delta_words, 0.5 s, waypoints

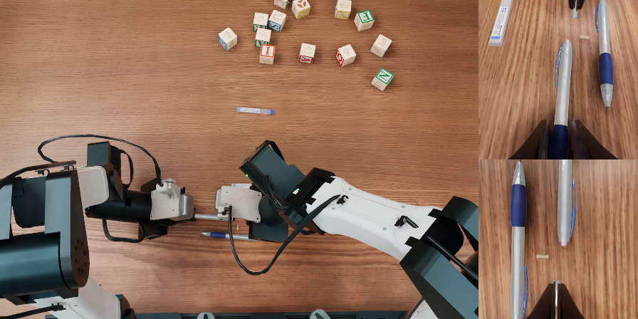R 26 869 170, -38 92 -1, 7 4 100, 4. L -92 883 182, 79 61 0, 2 -3 -100, 19. Camera 898, 0 95 32, 100 0 0

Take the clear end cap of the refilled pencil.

R left 11 up 4 away 9 tipaway 1 cw 1 close 3 L right 0 tipaway 0 close 1
